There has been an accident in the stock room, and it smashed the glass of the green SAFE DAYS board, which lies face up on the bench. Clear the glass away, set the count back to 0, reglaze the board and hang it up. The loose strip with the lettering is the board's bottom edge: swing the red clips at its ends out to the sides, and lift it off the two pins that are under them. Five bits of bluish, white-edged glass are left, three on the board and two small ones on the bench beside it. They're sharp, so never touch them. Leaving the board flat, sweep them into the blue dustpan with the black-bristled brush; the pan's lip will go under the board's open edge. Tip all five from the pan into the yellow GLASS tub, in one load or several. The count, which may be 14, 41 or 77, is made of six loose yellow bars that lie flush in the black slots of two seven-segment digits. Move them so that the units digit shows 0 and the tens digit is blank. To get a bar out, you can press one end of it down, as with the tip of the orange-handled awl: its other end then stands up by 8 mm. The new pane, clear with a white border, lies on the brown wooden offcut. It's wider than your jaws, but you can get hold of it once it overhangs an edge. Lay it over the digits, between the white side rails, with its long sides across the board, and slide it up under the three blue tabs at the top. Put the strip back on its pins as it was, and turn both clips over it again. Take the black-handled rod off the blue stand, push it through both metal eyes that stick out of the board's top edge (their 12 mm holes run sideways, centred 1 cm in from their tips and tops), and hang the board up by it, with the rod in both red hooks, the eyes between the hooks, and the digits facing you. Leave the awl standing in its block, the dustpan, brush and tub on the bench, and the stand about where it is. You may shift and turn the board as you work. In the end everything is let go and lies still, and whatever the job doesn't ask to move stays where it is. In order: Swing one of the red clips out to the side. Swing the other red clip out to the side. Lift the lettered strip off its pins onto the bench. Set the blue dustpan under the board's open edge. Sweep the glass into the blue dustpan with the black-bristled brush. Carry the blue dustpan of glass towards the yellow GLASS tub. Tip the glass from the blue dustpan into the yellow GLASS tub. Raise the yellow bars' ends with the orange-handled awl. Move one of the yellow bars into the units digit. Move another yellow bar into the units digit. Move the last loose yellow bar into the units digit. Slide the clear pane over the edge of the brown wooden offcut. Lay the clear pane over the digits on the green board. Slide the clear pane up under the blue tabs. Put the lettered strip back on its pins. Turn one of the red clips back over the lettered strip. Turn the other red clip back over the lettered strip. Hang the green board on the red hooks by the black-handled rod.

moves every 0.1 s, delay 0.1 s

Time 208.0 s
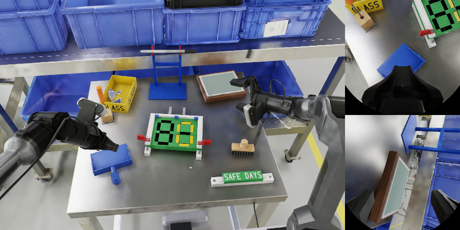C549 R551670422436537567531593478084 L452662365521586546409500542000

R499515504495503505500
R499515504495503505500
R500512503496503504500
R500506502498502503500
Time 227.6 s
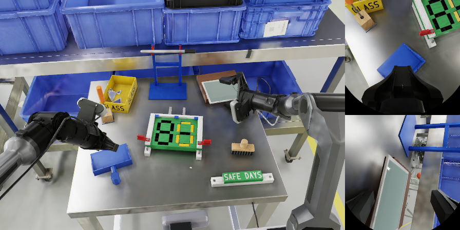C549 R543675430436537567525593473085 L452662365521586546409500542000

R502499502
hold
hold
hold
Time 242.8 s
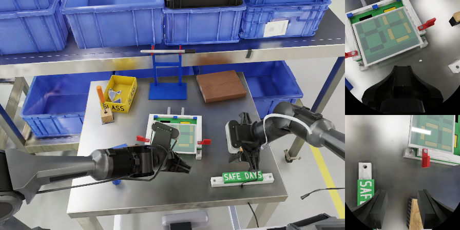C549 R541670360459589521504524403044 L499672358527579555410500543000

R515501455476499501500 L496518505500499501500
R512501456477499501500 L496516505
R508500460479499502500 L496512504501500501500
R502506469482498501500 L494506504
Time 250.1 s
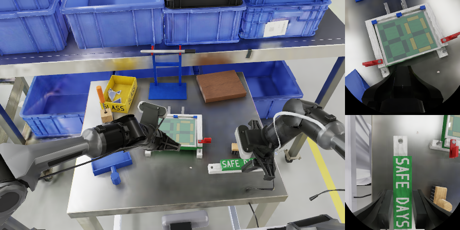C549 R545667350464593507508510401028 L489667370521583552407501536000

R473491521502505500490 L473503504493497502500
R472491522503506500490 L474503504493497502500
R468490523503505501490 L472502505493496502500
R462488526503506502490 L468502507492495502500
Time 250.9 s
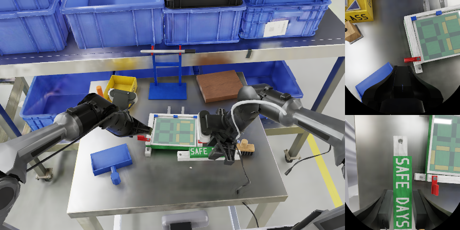C549 R524664359467594506502507400028 L468664376513588545404501526000

R468484519503504502490 L481504502493497500500
R469483518503504502490 L484503502495498501500
R467480519503504503490 L486503502496499501500
R466478521504504503490 L486503502496499501500
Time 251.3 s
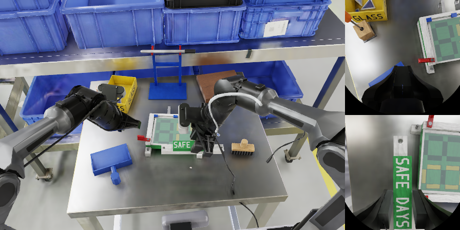C549 R512664363468595505500505400028 L460662379510590543403500523000

R470478519504504504490 L488504501496499501500
R476483517504504503490 L494506498496499500500
R481487515504503503490 L500508496496499500500
R485488514504503503490 L503508494496500499500
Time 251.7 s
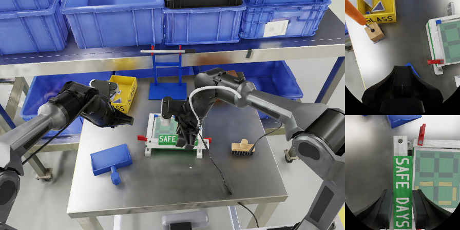C549 R503664368469595504497503400028 L455661381508590543402498522000

R490485511505502504490 L504508494496500499500
R495484510505502504490 L505508494496500499500
R498485509505502504490 L504508495496500499500
R499486509505501504490 L504508495496500499500
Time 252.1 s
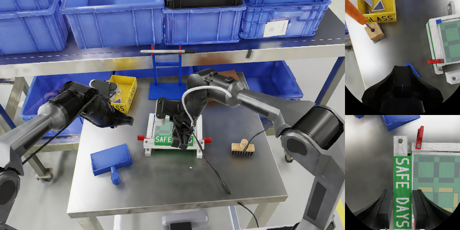C549 R500667369470595502496501400028 L455661380508590543402498522000

R498487509505501504490 L504507496
R498487509505501504490 L502505498
R499488510505502505490 L501503499
R499485510506502505490 L501501499
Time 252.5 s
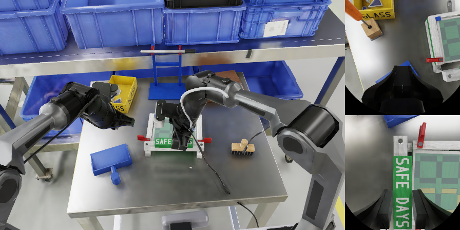C549 R500669369471596500496499400028 L456663380509591541402500522000

R499483510506502505490
R498482509506502505490
R498481508506502505490
R498480508506502505490
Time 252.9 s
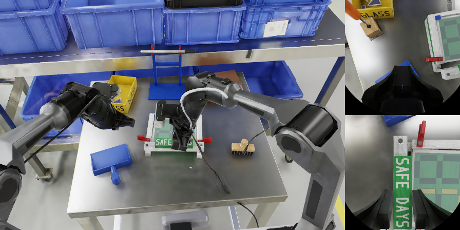C549 R500670369471596500496499400028 L456663379509591540402500522000

R499480508506501505490
R499482507506501505490
R499485505505501504490
R499491502503501502490
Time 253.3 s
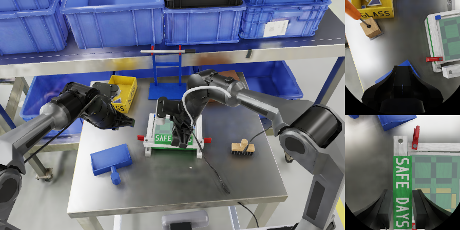C549 R500667371468595504495502400028 L456663379509591540402500522000

R500497501
hold
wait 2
R500511498498500498490
R500521495495500497490
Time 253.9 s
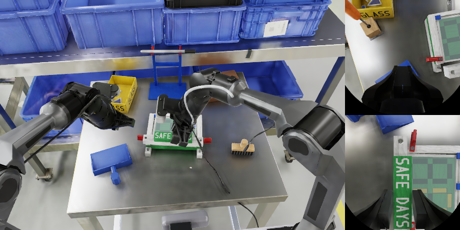C549 R500666371467594505495504400028 L456663379509591540402500522000

R500522496496500497490
R499520498497500498490
R499513499
R498508499
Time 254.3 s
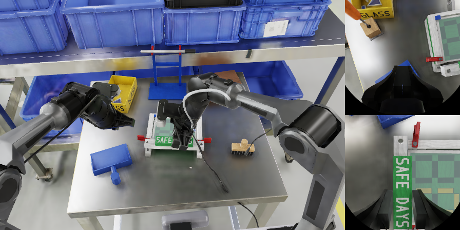C549 R500670371469595503494502400028 L456663379509591540402500522000

R498506499
R499505498
R499505498
R499505498
R499508499
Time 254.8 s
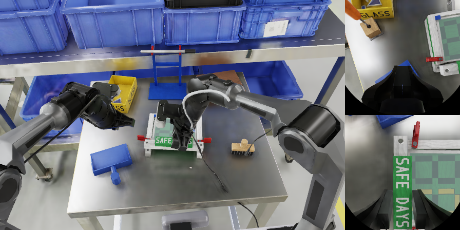C549 R500671371469595503494501400028 L456663379509591540402500522000

R499510500
R500509501
R500506502
R501502505
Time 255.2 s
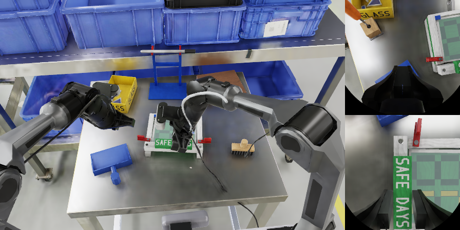C549 R500673371469595502494501400028 L456663379509591540402500522000

R501499507
R501500506
R500501504
R500502502
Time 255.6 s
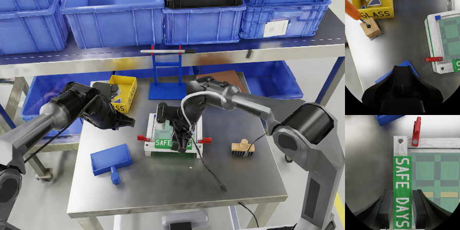C549 R500675372469595502495500400028 L456663379509591540402500522000

R500504500
R499505498
R499504498
R499503498
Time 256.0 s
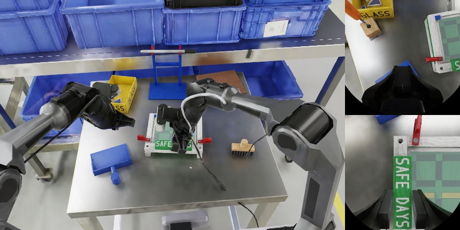C549 R500676372469595502494500400028 L456663379509591540402500522000

R500502499
hold
hold
hold
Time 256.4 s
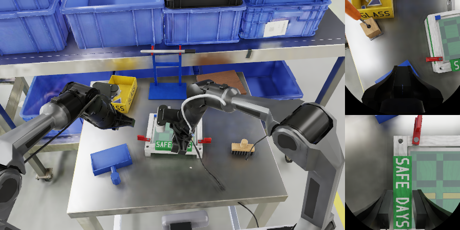C549 R500677372469595502494500400028 L456663379509591540402500522000

hold
R500501499500499500515
R500501499500499500515
R500501499500499500512
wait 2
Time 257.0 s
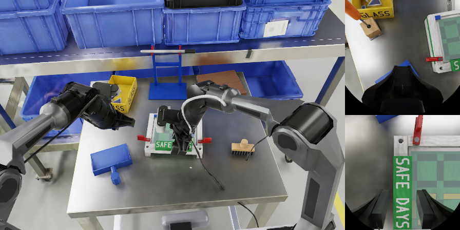C549 R500677371469595502495501400041 L456663379509591540402500522000

hold
hold
R503485503502500499500
R506471506503500498500
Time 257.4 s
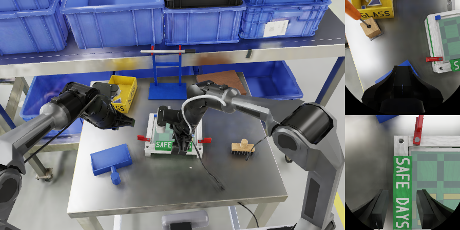C549 R500677371469595502495501400041 L456663379509591540402500522000

R507468507504500498500
R510470507502505499460
R513475506500509500460
R516484508497516502474 L510501503496498494500
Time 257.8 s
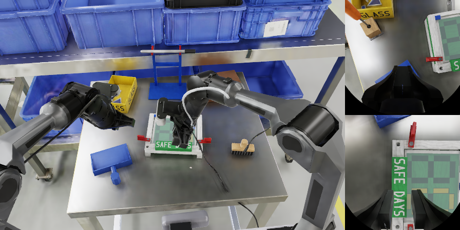C549 R501668373470595505493503400006 L456663379509591540402500522000

R517491510496522504494 L520502506491496489500
R518496510496525505500 L529502508487495484500
R518499509495527505500 L533502508484495482500
R517499509495527505500 L534502507483495481500
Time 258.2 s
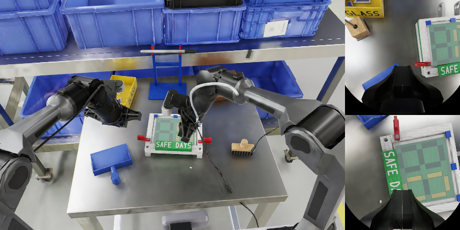C549 R507667375469595507469497405000 L465664383521593530403516516000

R517498510495527505500 L535501506483495480500
R517498510495527506500 L525509502488497486500
R517498511496527506500 L516516499494499492500
R517498511496526505500 L506523499498500498500
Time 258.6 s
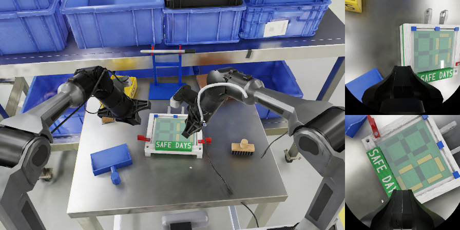C549 R511667377468594510447491416000 L472667386533592520406532507000

R518498511496526505500 L499527502500501500500
R518498511496526505500 L499519500
R518499511496527505500 L500509498
R518499511496527505500 L501500497
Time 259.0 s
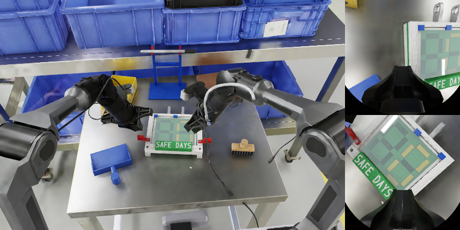C549 R517667379467593514426484435000 L473675387532593518405531509000

R519499511496527505500 L501497496
R520499512496526504500 L501497496
R521499513497526504500 L501498496
R521499512497526504500 L500497497
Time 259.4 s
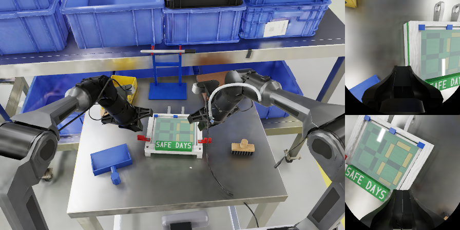C549 R522666381468593517411477460000 L473676387532593518405531509000

R521499512497526503500 L500496498
R520500512497526503500 L500496499
R520501512497526503500 L500497500
R514508509498518503500
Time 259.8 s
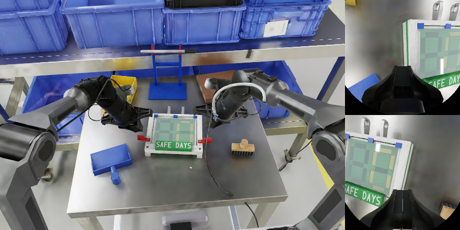C549 R527666383470593521405472488000 L473675386534592518406533508000

R508514506499510502500
R504516504499504501500
R502512504
R501511504
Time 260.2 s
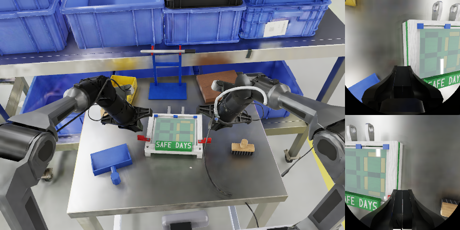C549 R529669383470593521405470500000 L473675386534592518406533508000

R501511503
R500512502500501500500
R498512502
R497513501500500501500
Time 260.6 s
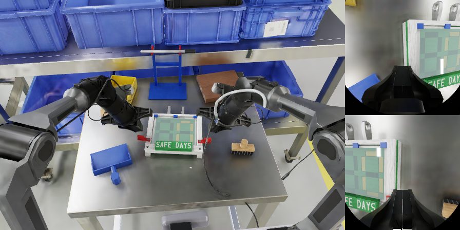C549 R529671382470593521405469501000 L473675386534592518406533508000

R498512501
R499509502
R499507504
R500506504
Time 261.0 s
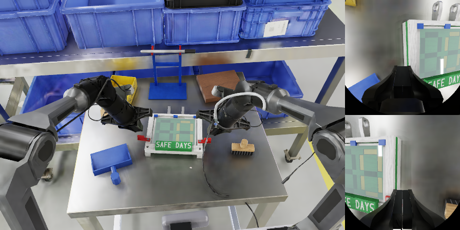C549 R528673382468593521406467502000 L473675386534592518406533508000

R500505504
R500505504
R501505504
R501504503
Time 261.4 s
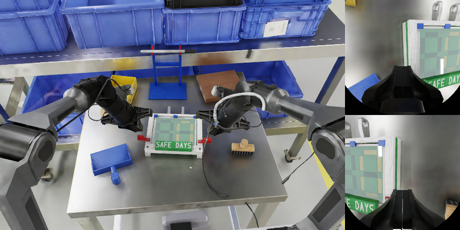C549 R528674382468593521405467502000 L473675386534592518406533508000

R501502502
hold
hold
hold
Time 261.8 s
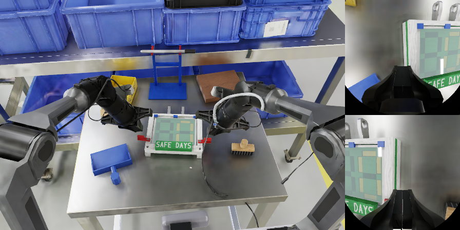C549 R528675382469593521405468502000 L473675386534592518406533508000

R499500495 L499502496
R498499490 L498505492499500501500
R498499488 L498505488
R499497488 L499505488
R498497489 L501504488
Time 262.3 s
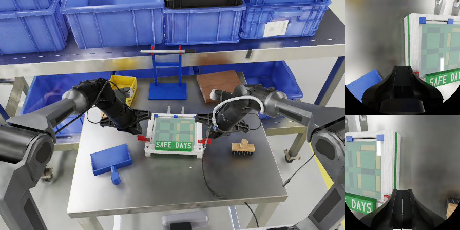C549 R528676380469593521405468501000 L472675383533593518406532508000

R497498488 L503504487
R495498488 L505505486
R493498489 L506506486
R492498491 L508505488
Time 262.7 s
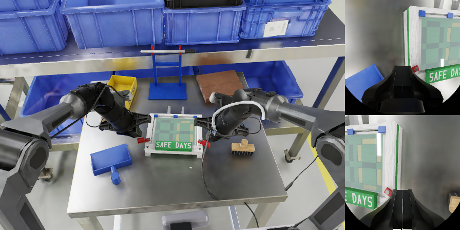C549 R527676377469593521405468501000 L472675380533592519406532508000

R492498493 L509505490
R494498495 L508505492
R494497497 L508503494
R494497499 L508502495
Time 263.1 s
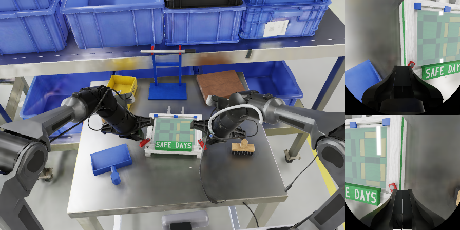C549 R525676374470593521405469501000 L475675378534592518406533507000

R493497499499501501500 L509501495
R494497500 L508501497
R495497501 L506501498
R496497501 L504501499
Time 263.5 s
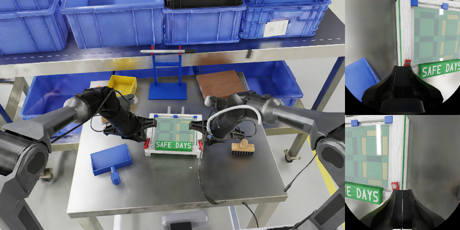C549 R524676374470593520405469501000 L476675377533593518406533507000

R497497501 L503501500
R497497501 L503501500
R497497501 L502501500
R498497501
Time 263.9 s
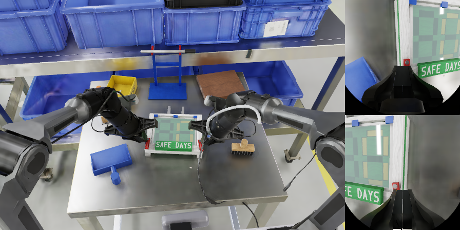C549 R523676374470593520405469501000 L477675376533593517406532508000

R499498500
hold
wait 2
R508488503502501499500 L495488502
R516477506503501498500 L490476502500499499500
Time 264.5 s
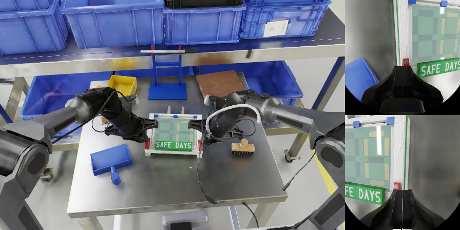C549 R523675374469593520405469502000 L477675376533593518406532508000

R515471510505497495540 L489473509501499499500
R513471512506494492540 L488474515
R509478517508490488538 L493481526503498501500
R507483520509488485518 L497487533504498501500
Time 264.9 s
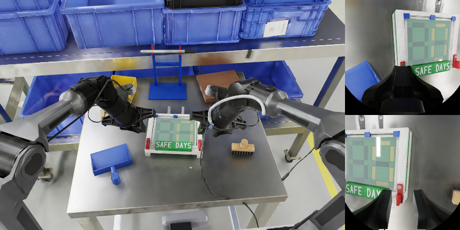C549 R525665378473593524404473496044 L476665382534591522406533509000

R506490518508489487505 L498495528503498501500
R505491520508488485500 L499500524502499501500
R505488523510486483500 L499502521502499502500
R505484527512485480500 L498501514
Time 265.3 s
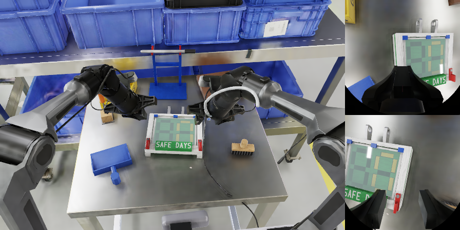C549 R524662384480594529403484484049 L477664391534591525406532509000

R505482529513484479500 L496500507
R506480529514484479500 L496499502
R507479530514484479500 L496498501
R507477530514485479500 L496498500
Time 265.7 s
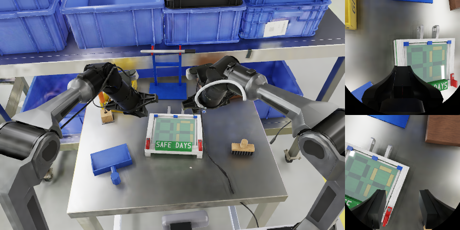C549 R523657392491592539406505466049 L477665393532591526405531509000

R508476531514485479500 L496499500
R508475531514485479500 L496499500
R508474531515485478500 L497499500
R508472531515485478500 L497499500
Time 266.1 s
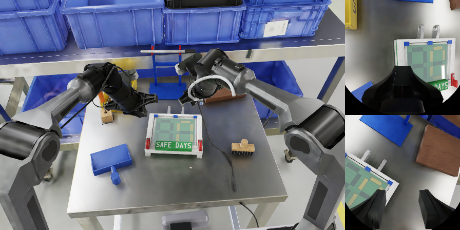C549 R521651401499587550417527452049 L476665393532591526405531509000

R508470531516485478500 L498498500
R507468532516485478500
R506466532517485478500
R505465532518485479500
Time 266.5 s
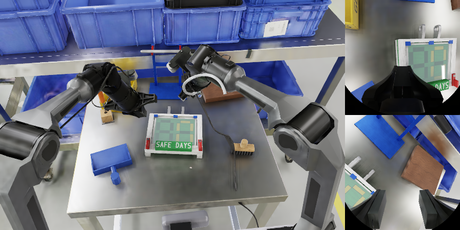C549 R520646410505579561433548443049 L476665393532591526405531508000

R504463532518484479500
R505462533518484479500
R506461533518485478500
R505464531517486479500
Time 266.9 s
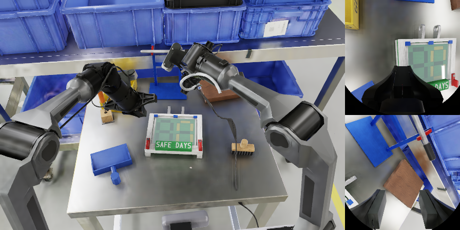C549 R518641418506570571454565440049 L476665393532591526405531509000

R504467529516486480500
R505472521513490485500
R505476519511491487500
R505477519510492488500
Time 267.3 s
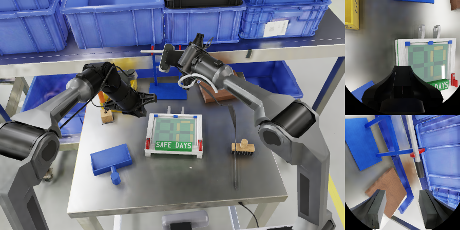C549 R515639425505563578475576440049 L476665393532591526405531509000

R505478519510492488500
R507477515509494490500
R508476513509495491500
R508476513509495492500
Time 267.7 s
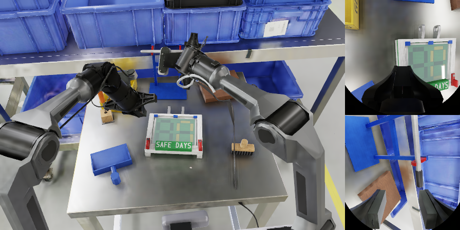C549 R513640428503561579487579440049 L476665393532591526405531509000

R507476514510494492500
R507476514510494492500
R507476514509495492500
R509476511509496493500
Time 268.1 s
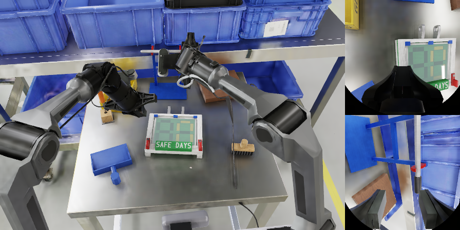C549 R511641431501559581494580441049 L476665393532591526405531509000

R510475508508498495500
R511473507508499496500
R512474506508500496500
R512474506508500497500
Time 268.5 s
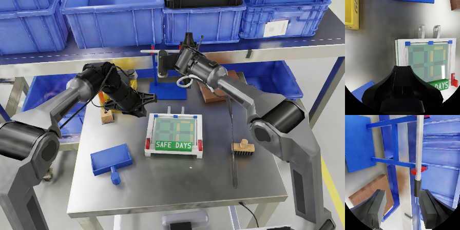C549 R511641432500559581497581441049 L476665393532591526405531509000

R512473506508500497500
R510476504507500498500
R507481502505500499500
R504488501503500500500
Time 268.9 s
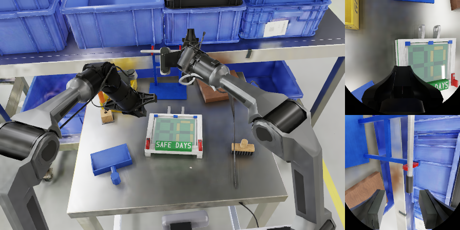C549 R513637433502555584499584445049 L476665393532591526405531509000

R501495500
hold
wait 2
R499508507
R498514514499499500500
